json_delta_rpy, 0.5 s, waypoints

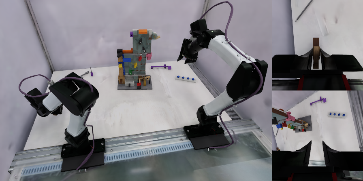R 299 -263 273, 74 4 -68, -23 -92 -31, 40. L 247 446 73, 86 -6 -50, -17 -97 -18, 26. Camera -472 137 727, 76 -14 -63, -17 -98 0

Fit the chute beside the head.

{"right": {"position": {"x": -6.7, "y": 22.9, "z": -4.0}, "rotation": {"roll": 16.2, "pitch": 18.0, "yaw": -10.0}}, "left": {"position": {"x": 56.1, "y": -26.0, "z": 47.6}, "rotation": {"roll": 18.8, "pitch": -3.2, "yaw": -15.9}, "grip": 0.00}}
